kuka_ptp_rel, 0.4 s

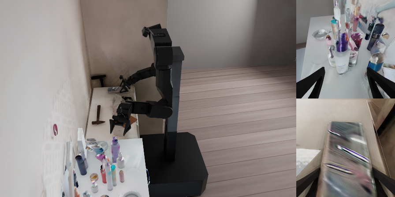R joints 16 15 -17 -74 -10 22 11, 410 -376 13, 78 3 -63, 3 -100 0, 87. L joints 0 -11 20 105 -14 51 -52, 415 537 297, 29 89 -36, 95 -31 1, 74. Torso joints 0. Base. Camera 345 1659 1292, -8 -82 -56, -100 9 0

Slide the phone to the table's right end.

R: PTP_REL {A1 -0.02, A2 0.22, A3 0.06, A4 0.28, A5 0.22, A6 0.00, A7 -0.10}
R: GRIP(60.0)
L: PTP_REL {A1 0.00, A2 0.57, A3 0.00, A4 -0.52, A5 0.00, A6 0.00, A7 0.00}
L: GRIP(74.2)
